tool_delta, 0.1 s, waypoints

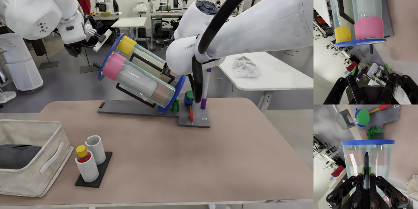R 27 317 711, -31 78 54, -36 43 -82, 15. L -276 197 702, -6 71 70, -44 61 -65, 86. Camera 568, -1 57 82, 100 2 0

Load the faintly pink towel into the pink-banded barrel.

R500500500499500500485 L487500470499501498501
